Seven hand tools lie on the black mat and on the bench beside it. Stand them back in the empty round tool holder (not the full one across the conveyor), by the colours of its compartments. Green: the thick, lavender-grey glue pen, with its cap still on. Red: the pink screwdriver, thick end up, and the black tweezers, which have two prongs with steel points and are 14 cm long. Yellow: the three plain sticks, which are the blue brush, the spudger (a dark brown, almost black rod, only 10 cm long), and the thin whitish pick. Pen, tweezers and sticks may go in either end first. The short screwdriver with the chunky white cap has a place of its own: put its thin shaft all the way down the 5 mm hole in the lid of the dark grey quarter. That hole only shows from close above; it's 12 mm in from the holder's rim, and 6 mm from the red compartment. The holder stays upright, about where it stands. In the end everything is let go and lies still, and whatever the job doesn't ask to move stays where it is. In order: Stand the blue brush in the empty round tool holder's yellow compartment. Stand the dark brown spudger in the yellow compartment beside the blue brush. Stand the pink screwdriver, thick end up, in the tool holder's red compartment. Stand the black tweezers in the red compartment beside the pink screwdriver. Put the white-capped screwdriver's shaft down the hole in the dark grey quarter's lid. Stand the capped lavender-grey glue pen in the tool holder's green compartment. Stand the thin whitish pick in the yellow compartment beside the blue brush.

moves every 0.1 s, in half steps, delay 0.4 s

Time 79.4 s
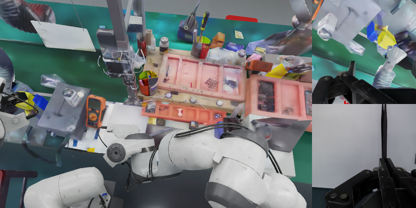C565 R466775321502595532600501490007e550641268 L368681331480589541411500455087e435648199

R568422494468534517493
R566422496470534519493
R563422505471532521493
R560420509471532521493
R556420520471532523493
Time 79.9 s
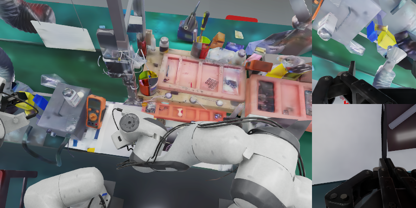C565 R476762320499600507594503467007e563632267 L368681331480589541411500455087e435648199

R551420527471532523493
R546420536471530524493
R541420542472530526493
R535418556472530528493
R530416566472530530493
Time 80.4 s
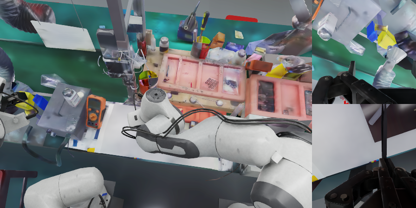C565 R487750323485598486584505446007e573627263 L368681331480589541411500455087e435648199

R526416579472528530493
R521418586472528532493
R514420597473528534493
R510424606471526535493
R506434606473524534493
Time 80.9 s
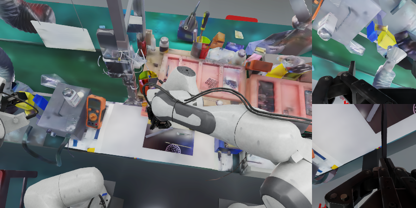C565 R494738331464589472570506429007e580625263 L368681331480589541411500455087e435648199

R502442607476520532493
R498454595480518527493
R496454594482516527493
R496452594482518529493
R497456587484516527493
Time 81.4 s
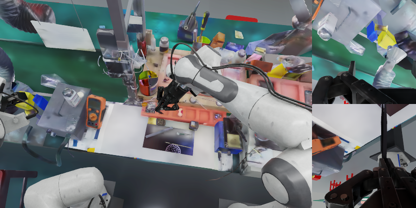C565 R499723347441573466554505416007e584627269 L368681331480589541411500455087e435648199

R501456591484518527493
R502456595484518527493
R501462587483516525493
R499464591484518527493
R497466589484518527493
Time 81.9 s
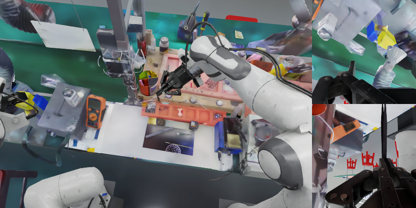C565 R499715362425557467543504410007e587632279 L368681331480589541411500455087e435648199

R494470584483518525493
R491480574485516522493
R487486565487514520493
R484492555489512518493
R485494547490510514493
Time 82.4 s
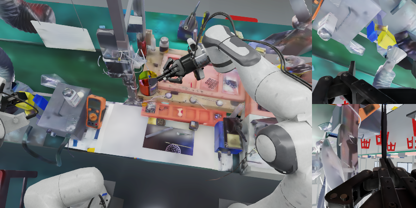C565 R499708377412540473531504405007e589638287 L368681331480589541411500455087e435648199

R489496538493506509493
R491498532495506507493
R490500530495506507493
R490502528495506507493
R490504530495506507493
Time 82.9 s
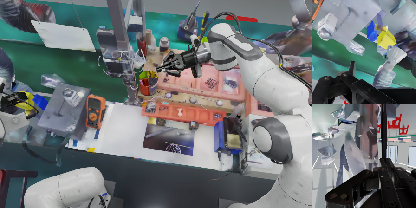C565 R498706386406527478523502403007e591643294 L368681331480589541411500455087e435648199

R490506530497506505493
R492506527499506504493
R495506521
R497506519
R498504514
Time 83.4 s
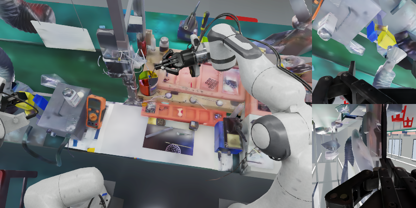C565 R496706389404521480520500402007e591645296 L368681331480589541411500455087e435648199

R498504514
R498504512
R498506510
R497506509
R499504504
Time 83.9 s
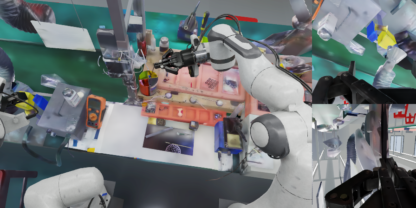C565 R496706391404519481519500402007e591647297 L368681331480589541411500455087e435648199

hold
hold
hold
hold
R487504492499498496493
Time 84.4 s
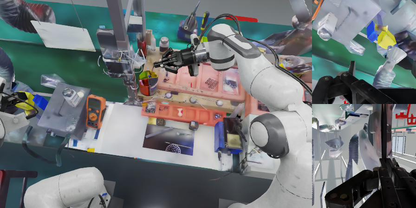C565 R495706393403519483517500402007e591647298 L368681331480589541411500455087e435648199

R474508486
R472528488
R476548491
R479566495498498488493
R479576497499498480493
R469578497499498466493
R461574498500498458493
R461566496497498456493
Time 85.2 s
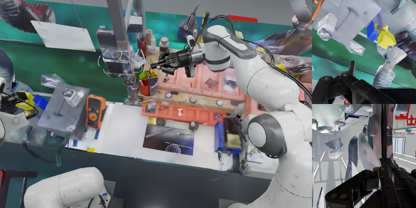C565 R491709392404520483518500402007e589648298 L368681331480589541411500455087e435648199

R467558497498498460493
R480552499497500466493
R492540501496500476493
R502536502496500484493
R509534503494502489493
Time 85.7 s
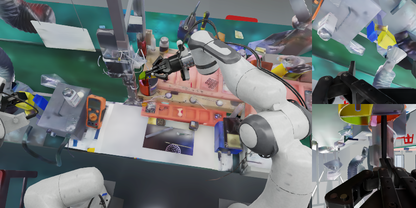C565 R485723391409538482519498402007e584651300 L368681331480589541411500455087e435648199

R510534501495502491493
R508532499495502491493
R506526497497500490493
R506524497497500492493
R506524497497500492493
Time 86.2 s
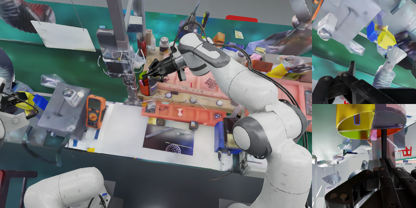C565 R482729390414547481519496402007e580652300 L368681331480589541411500455087e435648199

R508524497497500492493
R508520497497500494493
R506516497499500494493
R506510497
R506508497
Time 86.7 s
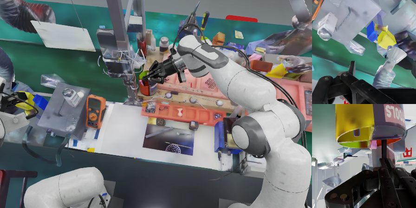C565 R482733390414548481519495402007e580653301 L368681331480589541411500455087e435648199

R506508497
R506508497
R506506497
R504504497
R504500497
hold
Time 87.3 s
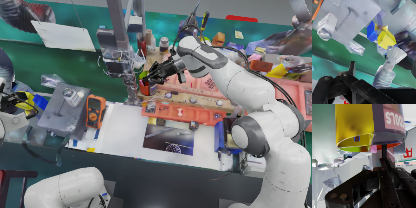C565 R483734390415549481518494402007e579654301 L368681331480589541411500455087e435648199

R502496498
R502496498
R502496498
R500496498
R500496498
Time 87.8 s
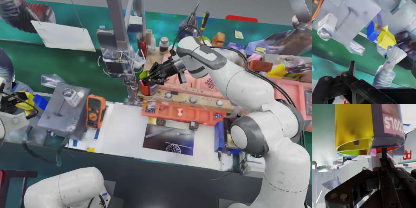C565 R483736390416550481519494402007e579654301 L368681331480589541411500455087e435648199

hold
hold
hold
hold
hold
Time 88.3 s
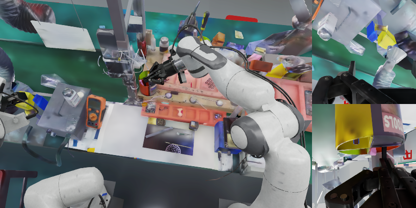C565 R483735390416550481518494402007e579654301 L368681331480589541411500455087e435648199

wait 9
R502500500500500500514
R502498500500500500510
R502498500500500500509
hold
R514486498499500496500
R528476498501500494500
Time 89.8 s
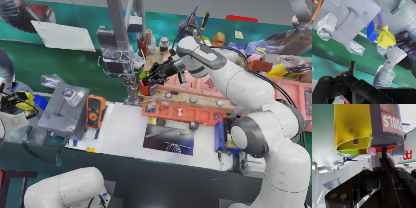C565 R483735390416550481518494402012e579653301 L368681331480589541411500455087e435648199

R543476488505502481500
R551478476508502471500
R555486463510504458500
R552492458511506452500
R551500450512506448500
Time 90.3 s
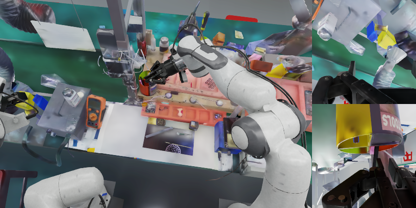C565 R485734390417553482518494402016e579651299 L368681331480589541411500455087e435648199

R551506446512508448500
R550516442512508448500
R551524438512508448500
R549534432510508448500
R548542426510510448500
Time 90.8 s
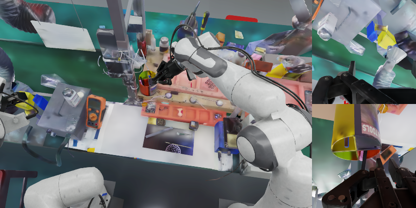C565 R495732385434574487515496401016e578641289 L368681331480589541411500455087e435648199

R543548423509510450500
R539552419507510452500
R529542437507508465500
R525544440505508467500
R527548439505508467500
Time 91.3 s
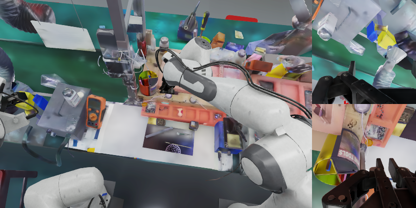C565 R505737374463593495510499401016e576633277 L368681331480589541411500455087e435648199

R524546444505506469500
R519552439505506467500
R519554437505508465500
R516550443505508467500
R515554441503508465500
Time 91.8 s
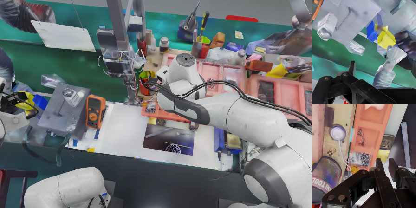C565 R511745362488599499506500400016e574629270 L368681331480589541411500455087e435648199

R519556440502508461500
R515546453501506465500
R510554458500508462500
R509556464498508460500
R505550477499508464500
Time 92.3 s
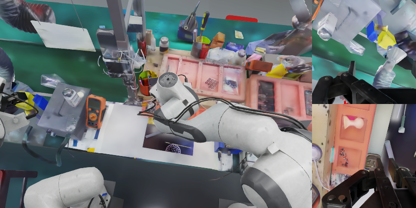C565 R516755349511599502502502400016e571629267 L368681331480589541411500455087e435648199

R496550488499506464500
R491546497499506464500
R488544502499506464500
R485534508498506472500
R484532513498504474500
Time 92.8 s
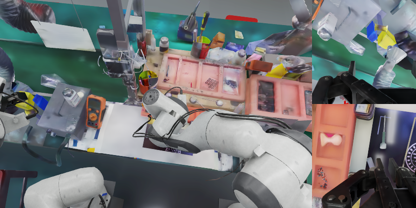C565 R520763339532595501499501400016e565631267 L368681331480589541411500455087e435648199

R486530514498504476500
R486528512498504476500
R483530511498504476500
R483530509498504476500
R483532509498504476500
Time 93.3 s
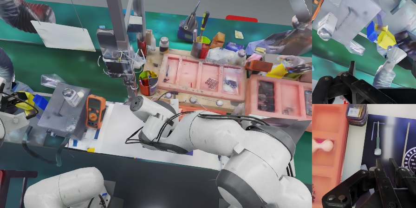C565 R520768336548588499497500400016e557637271 L368681331480589541411500455087e435648199

R483528509499502480500
R483522511500502486500
R485518510501502490500
R487512510501502494500
R489510510
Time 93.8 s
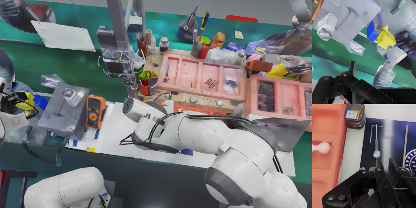C565 R520771336558581497495499400016e551642273 L368681331480589541411500455087e435648199

R489508508
R491510507
R493508505
R494506503
hold
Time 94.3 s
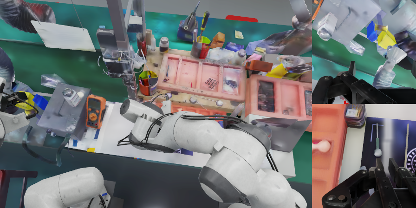C565 R520773336561579497494500400016e549645275 L368681331480589541411500455087e435648199

hold
hold
R502496498
R502498498
R501498496
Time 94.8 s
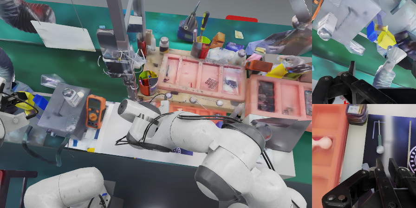C565 R518774337562578496494500400016e547648276 L368681331480589541411500455087e435648199

R501498496
R501498496
R501498496
R501498496
R504498497
R504498497
R504498497
R504498497
R504498497
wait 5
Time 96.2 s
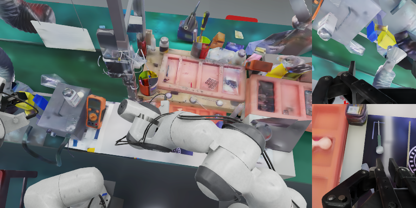C565 R518774337562578496494500400016e547647276 L368681331480589541411500455087e435648199

hold
R523508503500500500513
R543510502500500500513
R547512501500500502509
R547514501
R540514500
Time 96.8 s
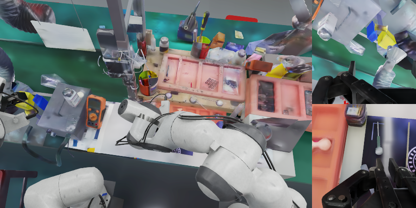C565 R519774337562578496494500400018e548647275 L368681331480589541411500455087e435648199

R534514499
R524512500
R514514502
R507516505
R503518506502502502500
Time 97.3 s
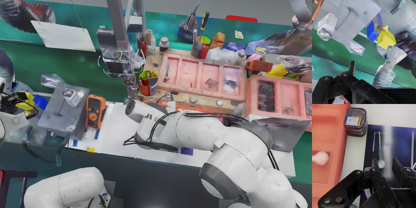C565 R527776337562578495494499400029e550645276 L368681331480589541411500455087e435648199

R501520508
R499520508
R499522508
R498522510
R498524510
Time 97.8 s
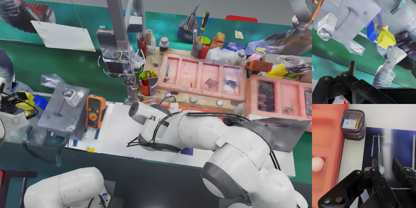C565 R529778336562578495494499400029e551645276 L368681331480589541411500455087e435648199

R498522510
R498520510
R498518510
R498516512
R498514512
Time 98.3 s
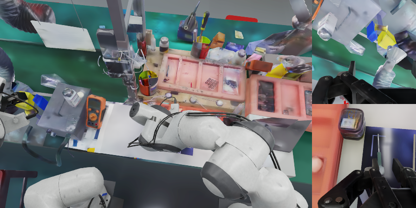C565 R530779335562579495493499400029e551645276 L368681331480589541411500455087e435648199

R498512510
R495508509
R493504507
R493500505
R494498503
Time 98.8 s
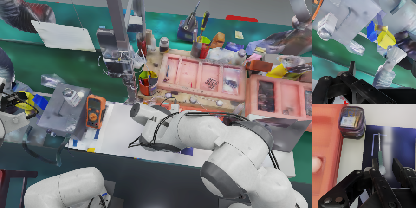C565 R530781336561579495493500400029e551646277 L368681331480589541411500455087e435648199

hold
hold
R501498496
R501498496
R503498495
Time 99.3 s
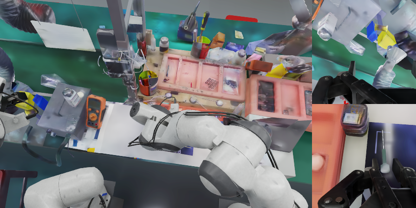C565 R529782337561579496493500400029e550647278 L368681331480589541411500455087e435648199

R504498497
R504498497
R503498495
R501498496
R501498496
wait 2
R500500498498500500471
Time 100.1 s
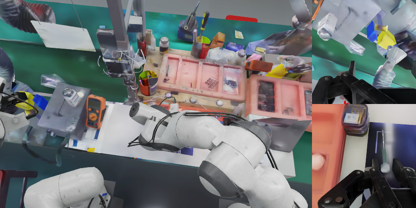C565 R529782337562579496493500400029e549647277 L368681331480589541411500455087e435648199

R500500498498500500471
R500500498498500500475
R498500498498500500485
R498500498498500500486
R498498498498500500486
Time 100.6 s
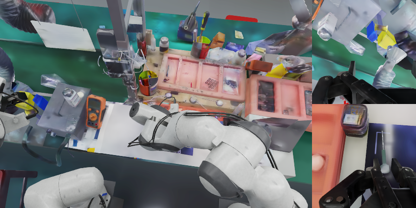C565 R529782337562578496493500400020e549647277 L368681331480589541411500455087e435648199

R498474500498500502486
R498450502501498504490
R497410505500498514490
R495376507502498524490
R496352511501498536490
R500340514503498544490
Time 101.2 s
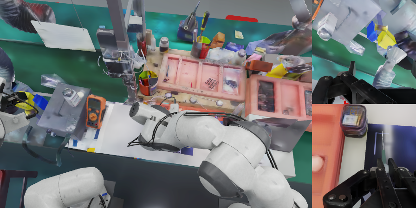C565 R529781337562578495492500400014e550646277 L368681331480589541411500455087e435648199

R494346525503498550490
R485362537506496556490
R475382550509496557490
R468398559509494557490
R461410566509494557490
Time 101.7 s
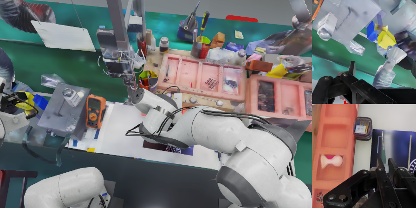C565 R526760341549587496492500400014e560636271 L368681331480589541411500455087e435648199

R456418573509494557490
R453424578510494555490
R452428582510496555490
R450436582510496553490
R450444582510496553490
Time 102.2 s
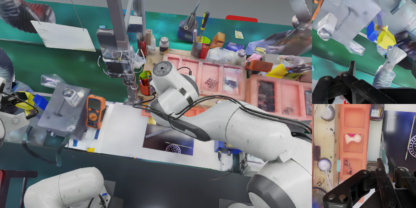C565 R519738351516599499491500400014e574626263 L368681331480589541411500455087e435648199

R450454582510496553490
R450464584510498553490
R448476587508498553490
R448486587508500551490
R448496589508500551490
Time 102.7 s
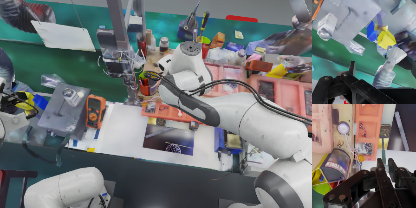C565 R509725364481598502491500400014e578626263 L368681331480589541411500455087e435648199

R454500584509500547490
R466504570509500535490
R473506563508502529490
R474504556508502525490
R477502552507502523490
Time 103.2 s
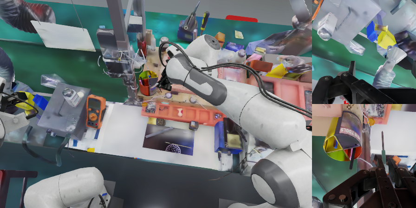C565 R499720375448585503491498400014e578628269 L368681331480589541411500455087e435648199

R485504547509502519490
R490510540508502513490
R493514535507502509490
R495518531507502507490
R496520529507502505490
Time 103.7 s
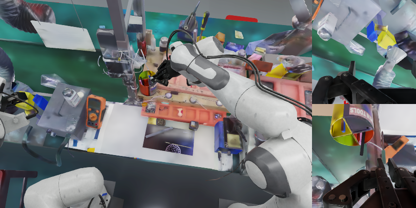C565 R493720382432573504491497400013e577631276 L368681331480589541411500455087e435648199

R496522529507502505490
R500518528507502503490
R504512526507502503490
R507508523506502501490
R507506521506502501490
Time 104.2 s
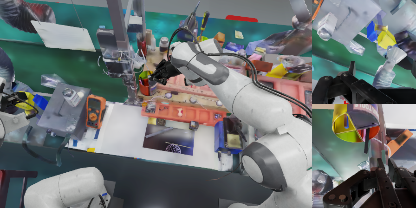C565 R490721385428569504491497400013e577633279 L368681331480589541411500455087e435648199

R507504521506502499490
R507506519506502499490
R507506517506502499490
R506506511
R503504506
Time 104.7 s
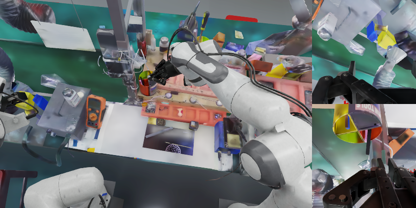C565 R490723386427568504491497400013e576634280 L368681331480589541411500455087e435648199

hold
hold
hold
hold
hold
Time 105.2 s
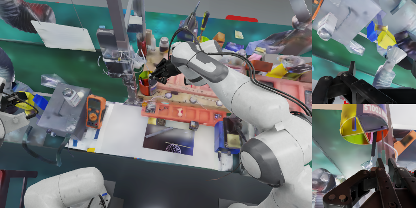C565 R491724388427568507490499400013e577635281 L368681331480589541411500455087e435648199

hold
R502502498502500500490
R502506498506500499490
R501510496
R501514494
R503514491
R503514491
R503512493
R503510493
R503508493
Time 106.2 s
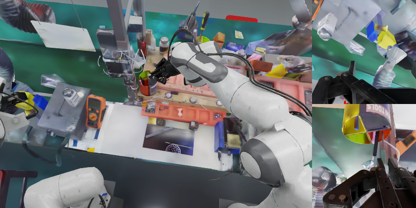C565 R490724389427567509490502401013e577635281 L368681331480589541411500455087e435648199

R503506493
R503506493
R501506494
R501504494
R501500496
